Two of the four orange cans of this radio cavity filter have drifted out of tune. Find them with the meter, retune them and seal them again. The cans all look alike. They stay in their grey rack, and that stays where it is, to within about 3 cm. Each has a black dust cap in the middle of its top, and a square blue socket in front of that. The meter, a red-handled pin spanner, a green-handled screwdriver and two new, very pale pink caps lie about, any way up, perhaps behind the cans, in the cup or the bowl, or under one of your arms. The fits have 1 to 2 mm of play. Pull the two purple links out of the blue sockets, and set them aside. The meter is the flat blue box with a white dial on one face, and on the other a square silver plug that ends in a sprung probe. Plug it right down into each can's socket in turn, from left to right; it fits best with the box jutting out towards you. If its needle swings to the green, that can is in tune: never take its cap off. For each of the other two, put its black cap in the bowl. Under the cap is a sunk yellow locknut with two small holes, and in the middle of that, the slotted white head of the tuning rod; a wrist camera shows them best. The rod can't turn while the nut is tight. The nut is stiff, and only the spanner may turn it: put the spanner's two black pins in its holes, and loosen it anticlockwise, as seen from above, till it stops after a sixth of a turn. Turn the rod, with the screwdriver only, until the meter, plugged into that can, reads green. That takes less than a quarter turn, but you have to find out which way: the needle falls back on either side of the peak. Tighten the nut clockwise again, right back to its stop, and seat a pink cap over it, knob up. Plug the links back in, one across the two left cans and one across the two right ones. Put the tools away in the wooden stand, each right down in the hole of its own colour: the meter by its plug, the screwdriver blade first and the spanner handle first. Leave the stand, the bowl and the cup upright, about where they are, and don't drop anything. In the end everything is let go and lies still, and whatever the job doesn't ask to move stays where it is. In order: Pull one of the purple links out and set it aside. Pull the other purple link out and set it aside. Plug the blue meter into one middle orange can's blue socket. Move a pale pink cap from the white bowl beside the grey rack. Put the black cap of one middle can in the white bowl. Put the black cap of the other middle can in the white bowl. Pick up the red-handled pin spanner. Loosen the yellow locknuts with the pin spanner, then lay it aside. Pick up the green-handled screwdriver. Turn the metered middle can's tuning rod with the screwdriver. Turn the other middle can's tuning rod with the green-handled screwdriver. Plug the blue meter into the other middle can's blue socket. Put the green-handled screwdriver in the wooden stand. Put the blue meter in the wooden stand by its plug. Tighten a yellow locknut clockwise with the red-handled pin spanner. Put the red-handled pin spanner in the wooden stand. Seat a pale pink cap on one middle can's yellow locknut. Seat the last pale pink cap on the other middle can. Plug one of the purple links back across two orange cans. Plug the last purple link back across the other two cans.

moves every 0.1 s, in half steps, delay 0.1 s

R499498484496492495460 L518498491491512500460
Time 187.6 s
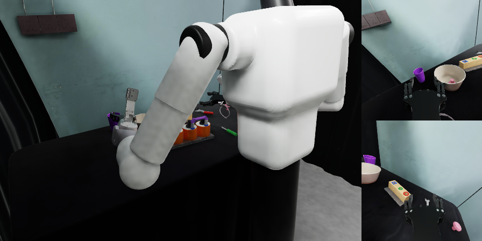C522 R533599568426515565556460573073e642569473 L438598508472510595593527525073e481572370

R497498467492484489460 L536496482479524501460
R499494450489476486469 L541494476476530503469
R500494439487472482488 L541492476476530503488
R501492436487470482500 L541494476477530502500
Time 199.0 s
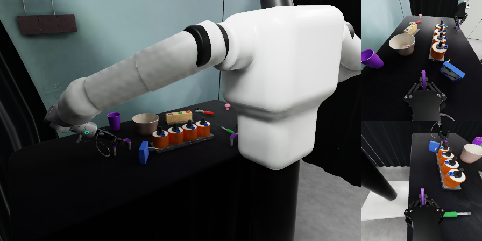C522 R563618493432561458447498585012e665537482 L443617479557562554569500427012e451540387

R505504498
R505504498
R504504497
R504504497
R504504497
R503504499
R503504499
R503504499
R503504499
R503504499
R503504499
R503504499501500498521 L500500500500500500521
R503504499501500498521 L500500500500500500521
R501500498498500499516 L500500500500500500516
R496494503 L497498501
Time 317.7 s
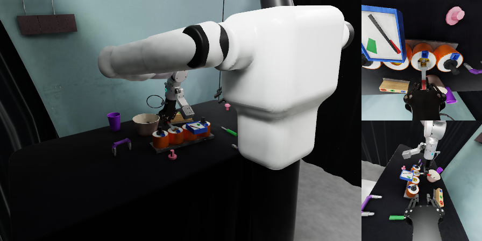C522 R544587527416546471451458576029e650516500 L486612511480595525420499439014e462527427

L480498483499464502490
L482498482499468502490
L488498487499478502490
L490498488500480500490e502470510
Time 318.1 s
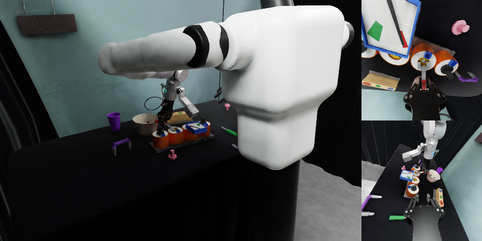C522 R544587527416546471451458576029e650516500 L483612508474595519439499421014e462524428

L489498486500478500490e503462513
L488496487499480502490
L492498489499486502490
L494498490497486501490
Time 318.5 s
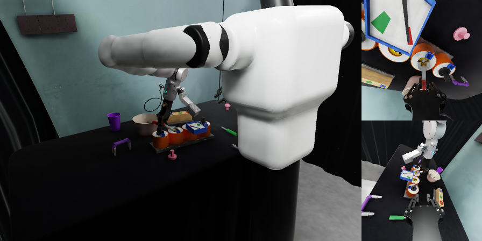C522 R544587527416546471451458576029e650516500 L481612506473595516450500414014e462520430

L492498489497484501490e507468513
L495498493500490500490e505468512
L494498495
L494500495
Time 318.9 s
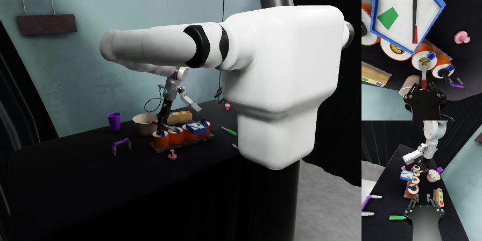C522 R544587527416546471451458576029e650516500 L481612505472595514456500410014e463517431

L494500495
L496500495
L496500495
L496500495
L496500495
L496500495
L496500495
L496500495
L496500495
L496500495
L499500502497512501490
L502500510497524501490
L503500508500516500490
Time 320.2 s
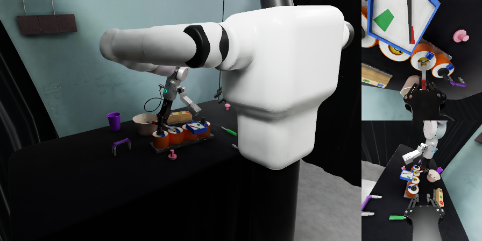C522 R544587527416546471451458576029e650516500 L481612506472595515451499413014e463516431

Le503486504
L497496501e505478507
L497492501
L499488502
